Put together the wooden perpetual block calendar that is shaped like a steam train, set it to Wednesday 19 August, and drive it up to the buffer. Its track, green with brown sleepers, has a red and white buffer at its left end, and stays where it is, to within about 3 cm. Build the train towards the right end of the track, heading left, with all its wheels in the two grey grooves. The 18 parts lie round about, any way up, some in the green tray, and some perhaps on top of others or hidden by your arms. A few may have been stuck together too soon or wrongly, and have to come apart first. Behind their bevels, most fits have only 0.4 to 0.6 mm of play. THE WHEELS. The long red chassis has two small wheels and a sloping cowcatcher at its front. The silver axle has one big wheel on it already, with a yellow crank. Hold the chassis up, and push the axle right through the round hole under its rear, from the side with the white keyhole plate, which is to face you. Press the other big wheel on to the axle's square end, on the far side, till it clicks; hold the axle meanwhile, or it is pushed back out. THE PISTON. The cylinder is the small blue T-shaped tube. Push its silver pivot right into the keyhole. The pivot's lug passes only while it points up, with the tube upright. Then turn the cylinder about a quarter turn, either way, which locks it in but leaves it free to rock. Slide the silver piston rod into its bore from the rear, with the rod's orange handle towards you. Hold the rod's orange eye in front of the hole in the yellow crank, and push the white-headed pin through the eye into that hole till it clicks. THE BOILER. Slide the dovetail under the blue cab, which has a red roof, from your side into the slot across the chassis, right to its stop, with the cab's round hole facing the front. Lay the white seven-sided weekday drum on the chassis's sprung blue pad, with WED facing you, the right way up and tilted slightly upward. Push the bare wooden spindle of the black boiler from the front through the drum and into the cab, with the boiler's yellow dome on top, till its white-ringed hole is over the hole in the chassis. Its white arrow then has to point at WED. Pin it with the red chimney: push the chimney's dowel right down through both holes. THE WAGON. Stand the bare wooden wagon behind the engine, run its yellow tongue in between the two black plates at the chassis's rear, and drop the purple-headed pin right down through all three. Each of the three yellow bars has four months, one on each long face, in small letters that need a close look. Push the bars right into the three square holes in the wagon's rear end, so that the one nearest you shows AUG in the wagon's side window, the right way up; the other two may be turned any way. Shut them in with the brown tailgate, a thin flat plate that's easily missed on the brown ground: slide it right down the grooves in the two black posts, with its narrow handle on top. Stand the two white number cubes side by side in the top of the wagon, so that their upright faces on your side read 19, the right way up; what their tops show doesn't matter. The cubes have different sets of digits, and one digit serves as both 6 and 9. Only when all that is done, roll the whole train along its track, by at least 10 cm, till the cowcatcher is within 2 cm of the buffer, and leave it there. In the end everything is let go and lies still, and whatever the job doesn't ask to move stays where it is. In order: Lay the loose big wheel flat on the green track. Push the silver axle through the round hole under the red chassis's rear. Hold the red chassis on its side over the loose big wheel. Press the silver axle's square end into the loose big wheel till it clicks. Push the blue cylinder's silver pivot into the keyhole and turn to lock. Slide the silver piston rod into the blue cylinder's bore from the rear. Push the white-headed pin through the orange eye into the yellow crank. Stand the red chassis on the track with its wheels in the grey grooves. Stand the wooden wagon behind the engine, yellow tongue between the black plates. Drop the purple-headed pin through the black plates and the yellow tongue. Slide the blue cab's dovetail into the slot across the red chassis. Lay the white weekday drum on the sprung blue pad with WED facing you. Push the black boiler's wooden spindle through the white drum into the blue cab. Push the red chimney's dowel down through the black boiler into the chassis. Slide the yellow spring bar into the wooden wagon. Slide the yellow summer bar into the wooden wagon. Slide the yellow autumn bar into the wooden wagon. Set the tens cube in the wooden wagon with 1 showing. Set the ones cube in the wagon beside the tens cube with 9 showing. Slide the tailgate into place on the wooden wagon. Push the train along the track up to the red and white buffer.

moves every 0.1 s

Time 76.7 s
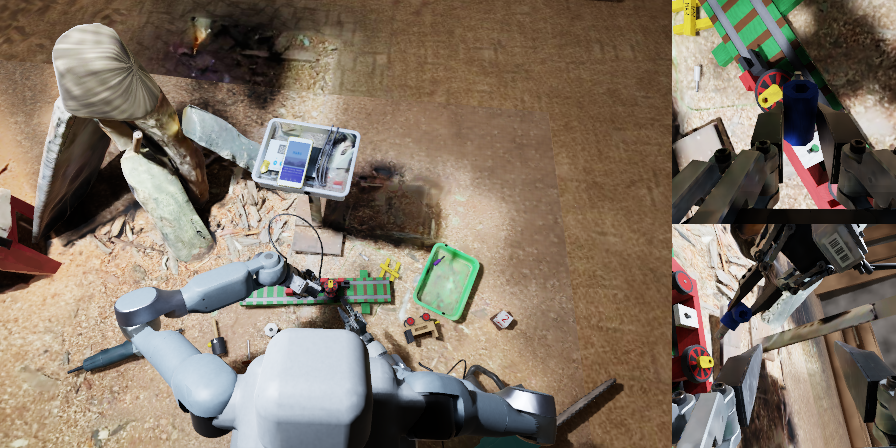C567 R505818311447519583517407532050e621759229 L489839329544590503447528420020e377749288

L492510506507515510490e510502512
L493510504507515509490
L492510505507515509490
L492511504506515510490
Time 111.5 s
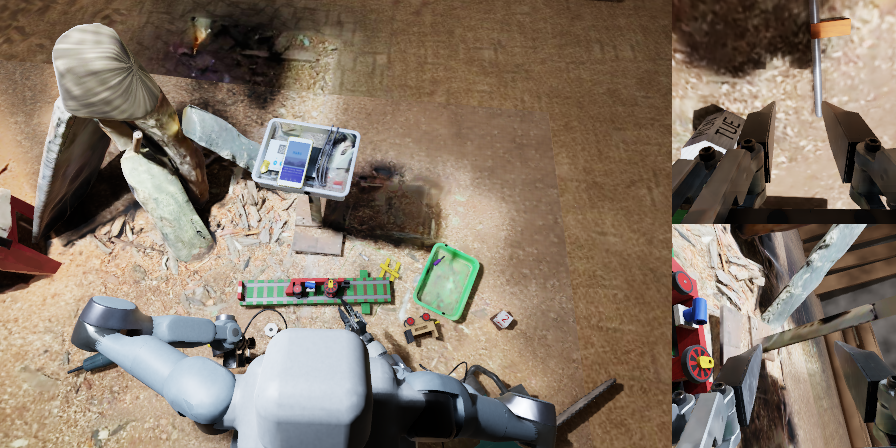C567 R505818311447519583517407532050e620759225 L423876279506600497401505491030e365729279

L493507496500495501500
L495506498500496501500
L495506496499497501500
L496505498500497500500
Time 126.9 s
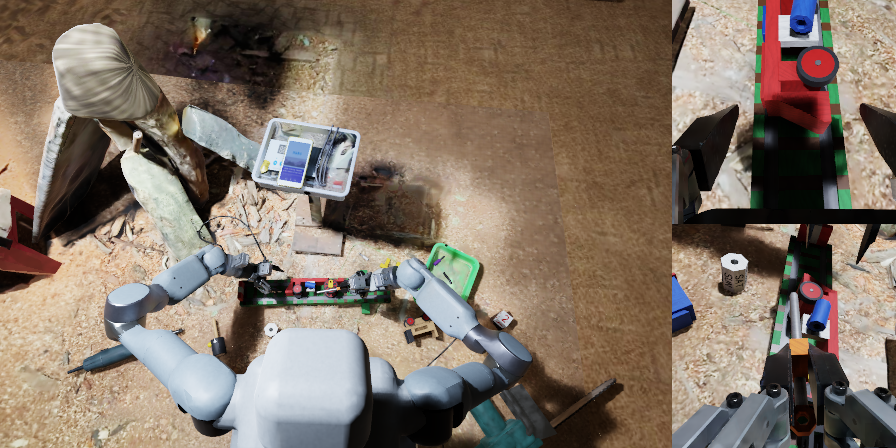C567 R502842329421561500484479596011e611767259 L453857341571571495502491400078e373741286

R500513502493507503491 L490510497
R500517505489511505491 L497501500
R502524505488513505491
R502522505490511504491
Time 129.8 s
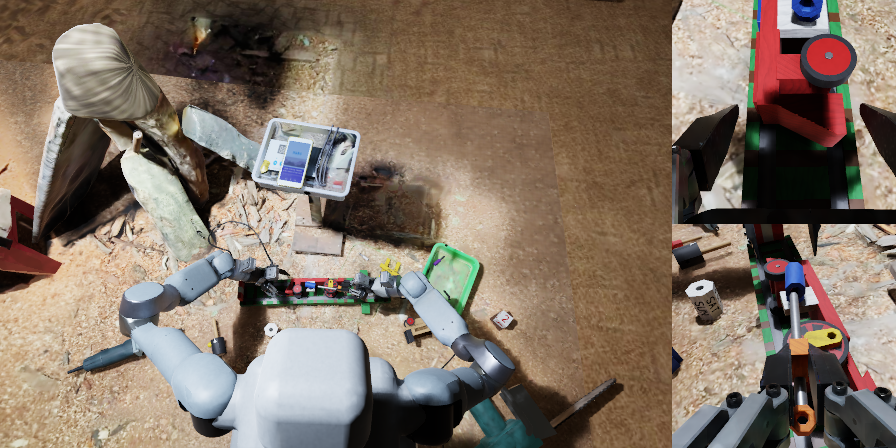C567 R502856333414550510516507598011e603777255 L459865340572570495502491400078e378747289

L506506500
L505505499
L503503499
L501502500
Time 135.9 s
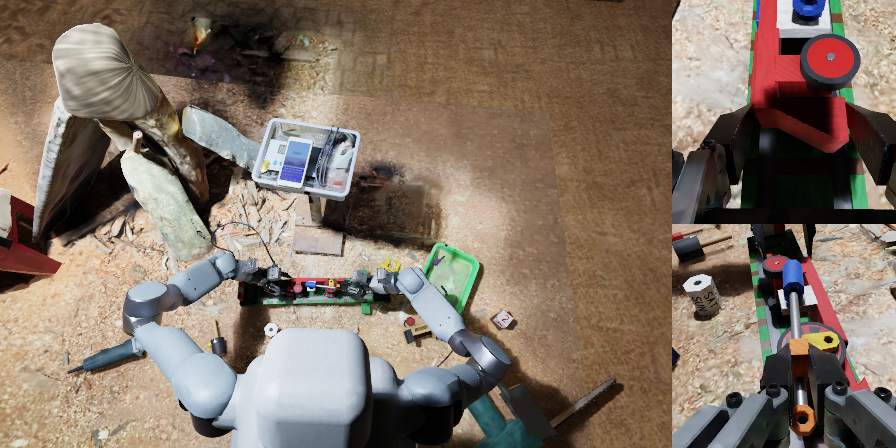C567 R501857335415552508513507599011e602777258 L461867340572570495502491400057e379748290

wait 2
R499500500
R499500500
R498500500
R498500500
R498500500
R498500500
R498500500
R498500500
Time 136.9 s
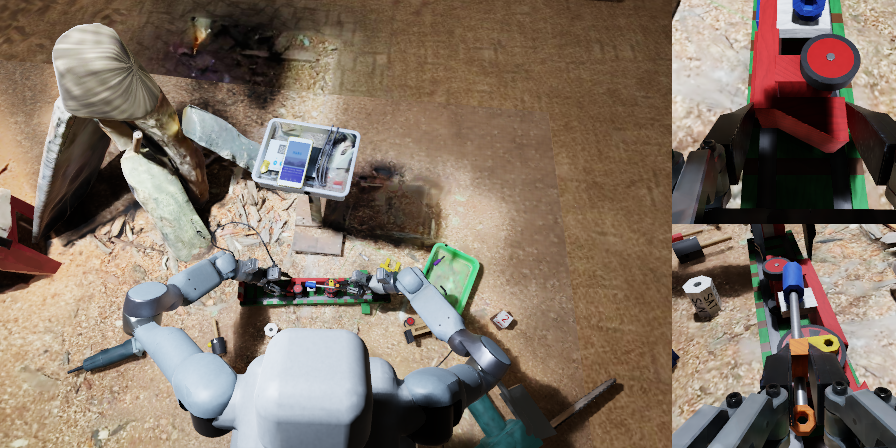C567 R501857335415552508513507599011e601777258 L461867340572570495502491400057e379748290

hold
R498500500
hold
R498500501
R497500501
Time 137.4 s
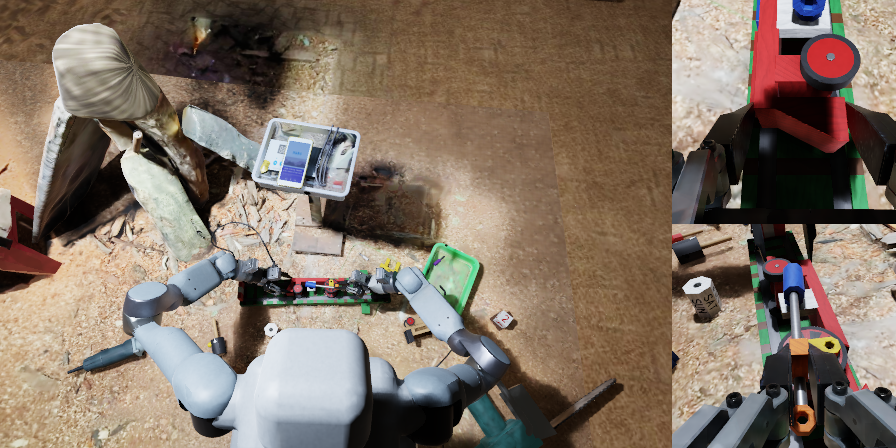C567 R500857335415552508513507599011e601778258 L461867340572570495502491400057e379748290

R497500501
hold
R498500500
R498500500
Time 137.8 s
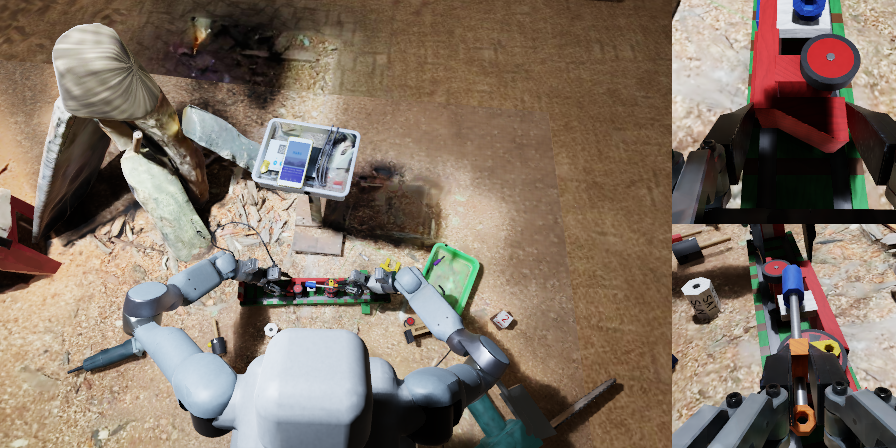C567 R499857335415552508513507599011e601778259 L461867340572570495502491400057e379748290

R497500500
hold
hold
hold
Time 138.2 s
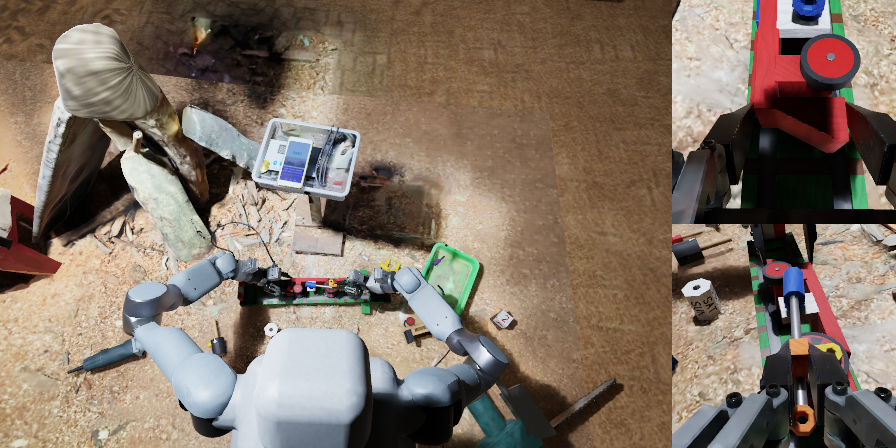C567 R499857335415552508513507599011e601778259 L461867340572570495502491400057e379748290

hold
R499500500501501501490
hold
R498500499
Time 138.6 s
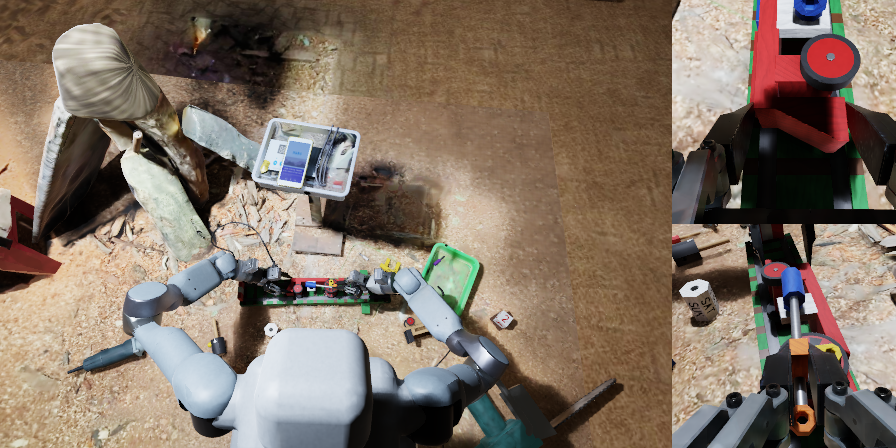C567 R498857335415552509514507599011e600778258 L461867340572570495502491400057e379748290

R497500500
R496500500
R497500500
R497500500
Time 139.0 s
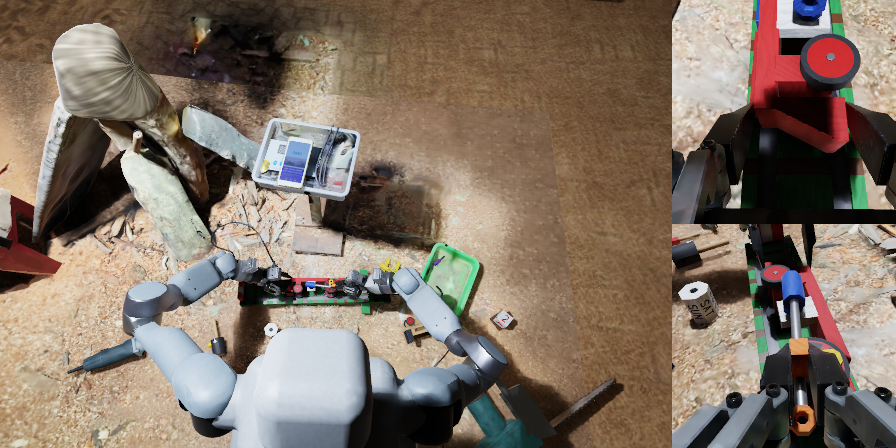C567 R497857336415552509514506599011e600779258 L461867340572570495502491400057e379748290

R497500500
R496500500
R497500500
R497500500
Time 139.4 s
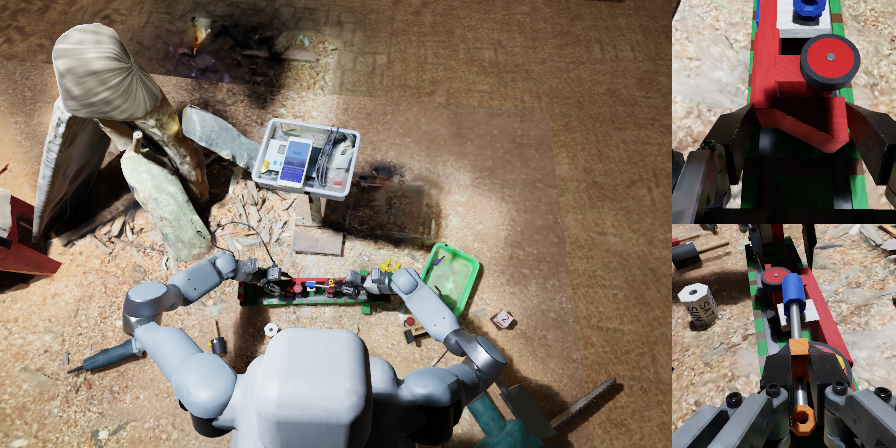C567 R496857336415552509514507599011e599779259 L461867340572570495502491400057e379748290

R497500501
R496500501
R496500501
R497500500
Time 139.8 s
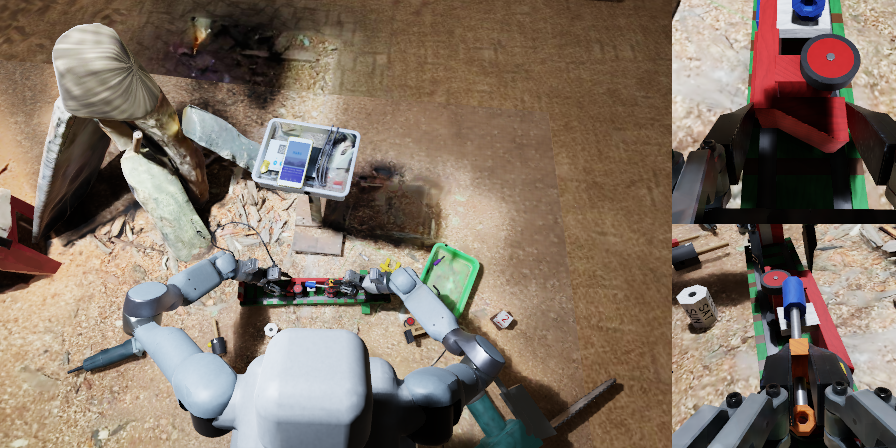C567 R495857336415552509514507599011e599779259 L461867340572570495502491400057e379748290

R497500500
R495500500
R493500501
R494500500
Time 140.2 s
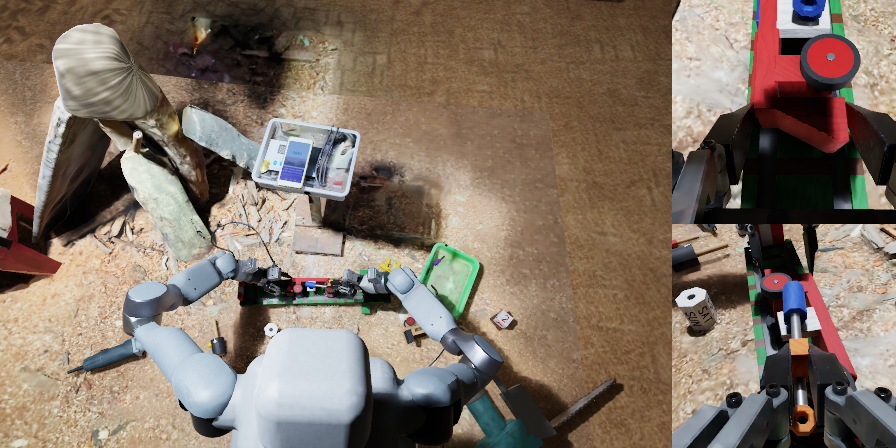C567 R493858336415552509514507599011e598780259 L461867340572570495502491400057e379748290

R494500501500501500490
R494500501
R494500500
R494500500
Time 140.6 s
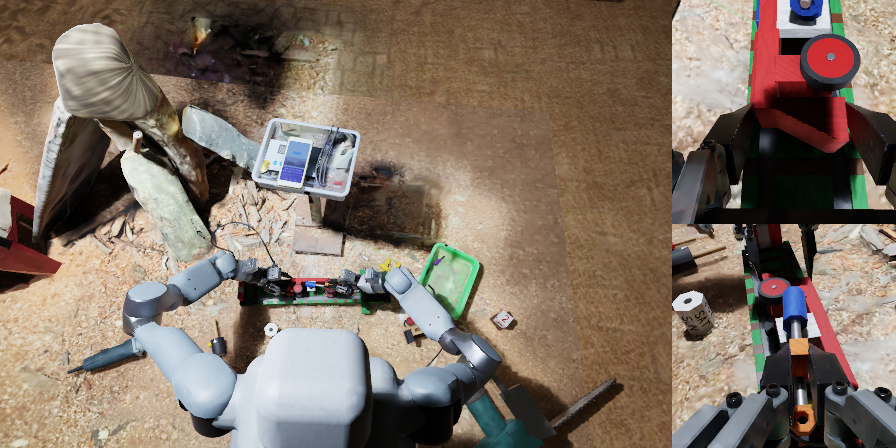C567 R490858337415552510515506599011e597781260 L461867340572570495502491400057e379748290

R493500500500501500490
R494500499
R494500499
R493500500500501500490
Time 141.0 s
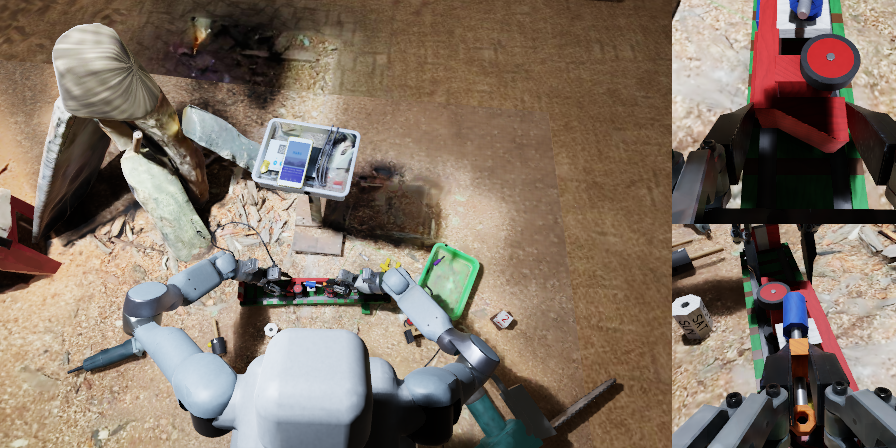C567 R488858337415552511516506598011e596781260 L461867340572570495502491400057e379748290

R494500500
R497500499
hold
hold
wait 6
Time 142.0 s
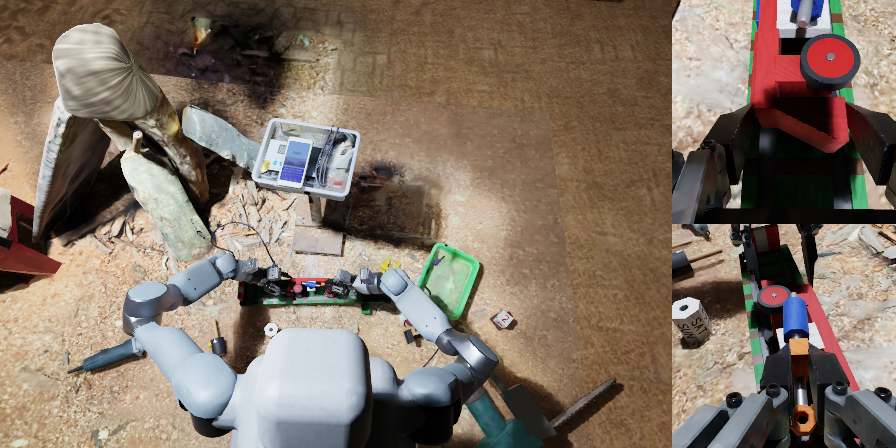C567 R487858337415552511517506598011e595782260 L461867340572570495502491400057e379748290

R500499500500500500514 L500500499500500500514
R500499500500500500512 L500500499500500500512
R500500500500500500510 L500500499500500500510
hold
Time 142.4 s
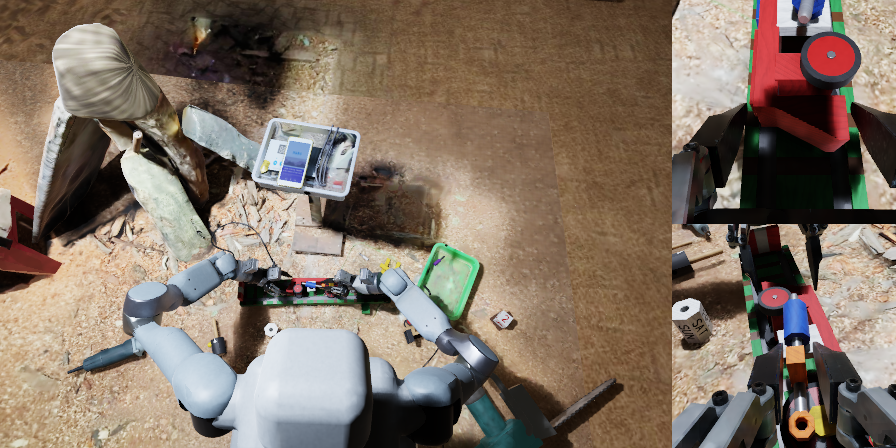C567 R487857337415552511517506598021e595782260 L460867340572570496503491400067e379748290

hold
hold
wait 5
R511494499500500500513 L492492501
R522487498500500500513 L484484501
